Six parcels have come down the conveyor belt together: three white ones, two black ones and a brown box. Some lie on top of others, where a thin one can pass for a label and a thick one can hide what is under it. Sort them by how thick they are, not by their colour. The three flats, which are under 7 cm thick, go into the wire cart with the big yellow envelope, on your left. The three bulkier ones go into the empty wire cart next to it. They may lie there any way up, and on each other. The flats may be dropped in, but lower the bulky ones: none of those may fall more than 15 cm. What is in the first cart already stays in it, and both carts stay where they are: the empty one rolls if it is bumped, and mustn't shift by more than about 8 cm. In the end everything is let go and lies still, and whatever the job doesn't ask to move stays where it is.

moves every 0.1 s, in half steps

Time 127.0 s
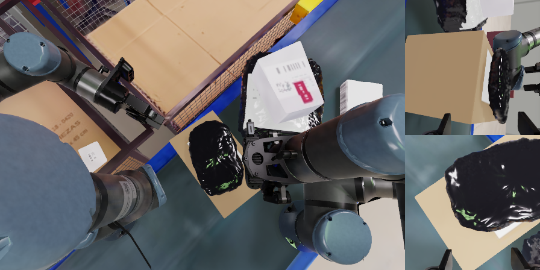C574 R527627265478598499497500600067 L470637298584534457530406484074

R500536498500504490500
R500546500500506486500
R500550500500506484500
R500552500500506484500
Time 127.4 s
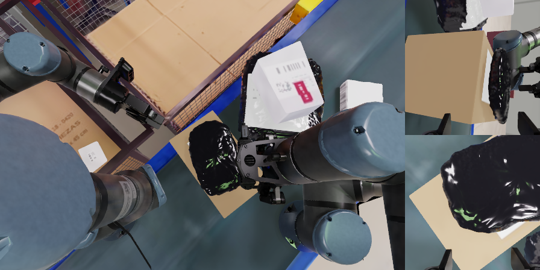C574 R527631265482598499499500600067 L470637298584534457530406484074

R500552500500506484500
R500552498500506484500
R500544500500504488500
R498544500500504488500 L500500498
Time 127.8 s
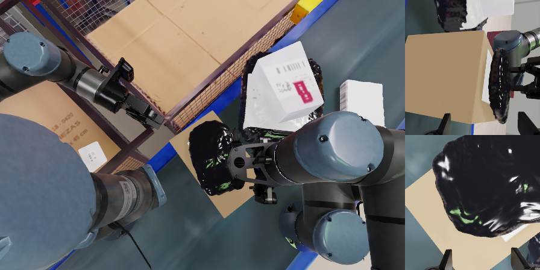C574 R527637265489599500501500600067 L470637298584534457530406484074

R496544502500504486500
R496540502500504488500
R486532508500504490500 L502502498
R478522514500504494500 L504502498
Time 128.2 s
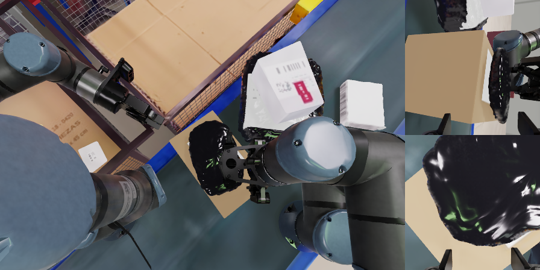C574 R526641265494600500503500600067 L470637297584534457530406484074

R470514518 L504502498
R464508522 L506502498
R460504524 L506502496
R458502524 L508502496
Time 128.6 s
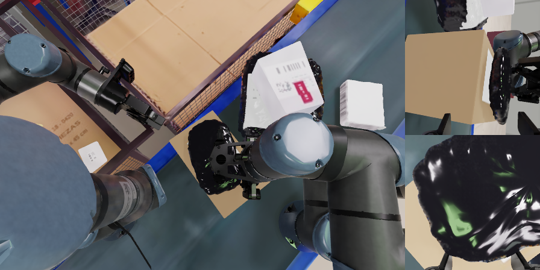C574 R522643268495600500504500600067 L471637297584534457530406484074

R456502526 L508504496
R456502526 L508504496
R464500522 L506502498
R464500520 L506502498
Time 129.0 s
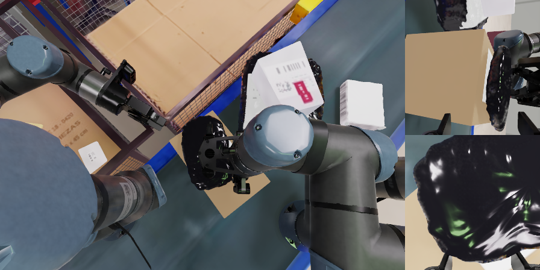C574 R517643270495600500504500600067 L472638297584534457530406484074

R464500520 L506502498
R462500522 L506502498
R460500524 L506502498
R458500524 L508502498
